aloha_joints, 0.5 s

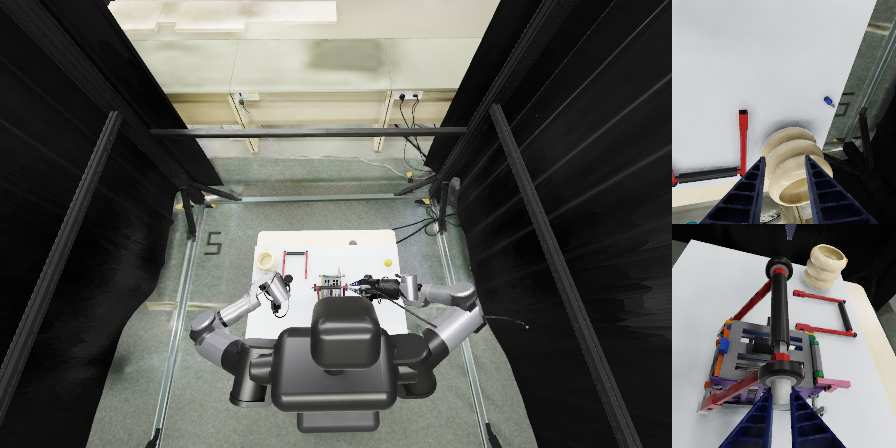R joints -59 -69 102 -100 158 23 97, 294 -81 177, 14 87 -48, 96 0 28, 15. L joints -25 54 -43 -119 29 93 -154, 321 290 150, 19 26 -95, -16 96 23, 33. Camera 40 -1 1440, 42 -1 -91, -2 -100 1
[-0.443, 0.945, -0.748, -2.082, 0.499, 1.615, -2.694, 0.32, -1.027, -1.196, 1.780, -1.749, 2.752, 0.403, 1.698, 0.14]

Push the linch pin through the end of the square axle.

[-0.218, 0.768, -0.397, -1.913, 0.387, 1.543, -2.692, 0.30, -1.027, -1.196, 1.780, -1.749, 2.752, 0.403, 1.698, 0.00]
